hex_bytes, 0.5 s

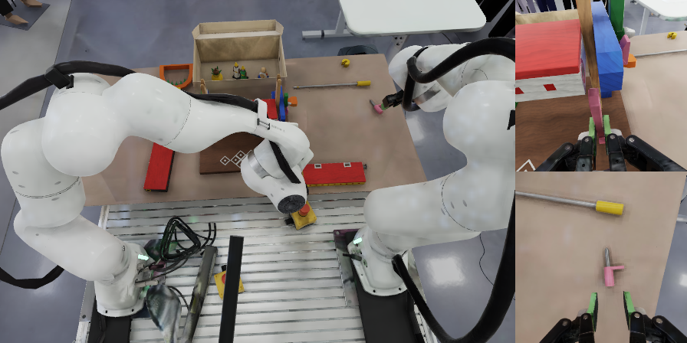R 452 868 671, -19 94 29, 94 8 34, 38. L 55 862 542, -5 50 87, 100 0 6, 9. Camera 939, -1 90 43, 100 1 0

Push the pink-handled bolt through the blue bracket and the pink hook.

8127FC99482380B7BE8B8800800800800800800FFF
